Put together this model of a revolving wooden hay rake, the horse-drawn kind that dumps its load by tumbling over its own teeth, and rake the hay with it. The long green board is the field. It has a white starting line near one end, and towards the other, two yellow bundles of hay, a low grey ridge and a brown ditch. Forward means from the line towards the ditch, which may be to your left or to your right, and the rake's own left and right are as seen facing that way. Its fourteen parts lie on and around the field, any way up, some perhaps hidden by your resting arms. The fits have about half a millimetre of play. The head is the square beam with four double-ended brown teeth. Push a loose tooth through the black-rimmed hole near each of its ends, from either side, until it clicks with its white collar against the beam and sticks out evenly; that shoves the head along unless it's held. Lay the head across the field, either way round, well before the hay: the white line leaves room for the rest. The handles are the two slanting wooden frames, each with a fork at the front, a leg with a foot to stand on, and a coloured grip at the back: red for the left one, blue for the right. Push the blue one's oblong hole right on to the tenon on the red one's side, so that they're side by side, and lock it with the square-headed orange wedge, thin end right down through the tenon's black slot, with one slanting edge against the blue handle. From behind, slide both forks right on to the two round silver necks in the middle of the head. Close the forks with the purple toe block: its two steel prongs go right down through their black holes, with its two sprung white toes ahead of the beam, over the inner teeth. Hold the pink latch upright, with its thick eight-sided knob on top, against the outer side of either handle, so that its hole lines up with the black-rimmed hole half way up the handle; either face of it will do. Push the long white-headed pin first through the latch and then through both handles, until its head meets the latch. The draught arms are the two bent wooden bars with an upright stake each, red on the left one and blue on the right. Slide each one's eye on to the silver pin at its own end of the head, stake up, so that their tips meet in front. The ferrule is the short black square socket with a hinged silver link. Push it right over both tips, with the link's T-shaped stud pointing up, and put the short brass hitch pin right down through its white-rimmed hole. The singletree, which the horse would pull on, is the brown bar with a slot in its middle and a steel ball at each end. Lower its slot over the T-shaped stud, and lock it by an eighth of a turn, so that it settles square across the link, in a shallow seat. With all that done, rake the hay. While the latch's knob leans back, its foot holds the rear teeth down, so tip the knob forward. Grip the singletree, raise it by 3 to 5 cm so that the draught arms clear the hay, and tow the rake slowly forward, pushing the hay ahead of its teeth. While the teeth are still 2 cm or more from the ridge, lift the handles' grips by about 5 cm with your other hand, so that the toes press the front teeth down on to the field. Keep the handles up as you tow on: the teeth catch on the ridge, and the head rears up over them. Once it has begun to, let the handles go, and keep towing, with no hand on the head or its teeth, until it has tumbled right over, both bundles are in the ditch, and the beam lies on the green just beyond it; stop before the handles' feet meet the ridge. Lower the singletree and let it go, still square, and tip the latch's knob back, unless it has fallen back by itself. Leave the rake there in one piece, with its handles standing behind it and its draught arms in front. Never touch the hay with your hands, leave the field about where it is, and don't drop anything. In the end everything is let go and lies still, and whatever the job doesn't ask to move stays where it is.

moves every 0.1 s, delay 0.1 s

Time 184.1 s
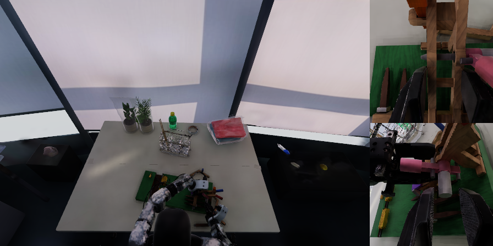C547 R536751334482537591569570485026e571716259 L537755348570570488482501402032e474710321

R502479486 L500500500500499500512
R500485498504500501500 L504495499500501497500
R500493503503500501500 L498495499500502497500
R501497502 L491495501500501497500
R499492515502498495500 L483496502500501498507
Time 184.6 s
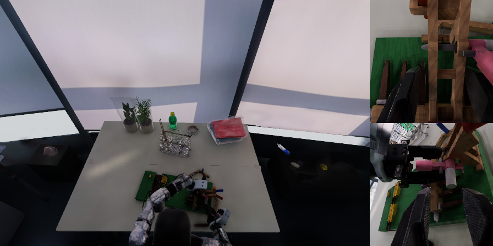C547 R537745330482536592569571486031e572709257 L534756349569572489483501401044e472710322

R498486527503495490500 L482496501500501498507
R496484534503494487500 L481497502
R497488534500494486500 L479487502503499499500
R498490536500494485500 L476476503505497500500
R500494532499495485500 L478472502506496500500
